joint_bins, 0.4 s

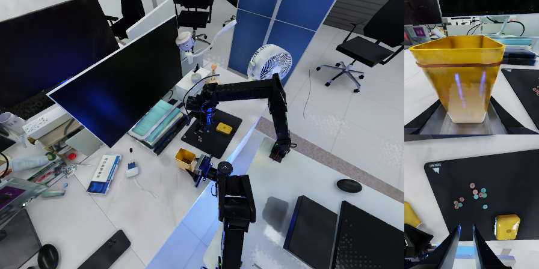R joints 21 117 102 -70 -2 25, 378 -148 75, 2 4 -100, -6 -100 -4, 23. L joints -59 127 44 71 -64 -12, 343 41 38, 98 12 -15, 12 -99 0, 58. Camera 153 222 735, 29 -44 -85, -83 -55 0

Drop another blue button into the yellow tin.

121 129 121 131 129 119 68 128 127 128 126 129 127 51
